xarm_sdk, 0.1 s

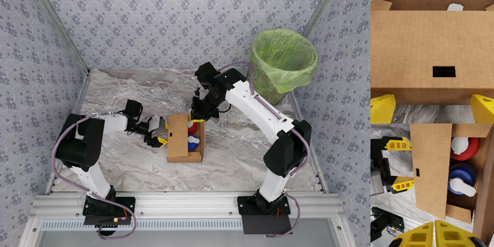R 287 -37 199, -1 42 -91, -1 -91 -42, 0. L 298 93 50, -2 -86 -51, -100 1 2, 70. Camera -112 -1 853, 50 0 -87, 0 -100 -1
right.set_servo_cartesian([287.0, -37.0, 199.2, -155.0, 0.9, -0.3])
right.set_gripper_position(0)
left.set_servo_cartesian([297.8, 92.8, 49.9, 178.1, -59.1, -88.9])
left.set_gripper_position(643)

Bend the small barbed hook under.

right.set_servo_cartesian([286.9, -39.1, 212.2, -155.0, 0.8, -0.2])
left.set_servo_cartesian([297.8, 92.8, 49.8, 178.0, -59.0, -88.8])
left.set_gripper_position(642)
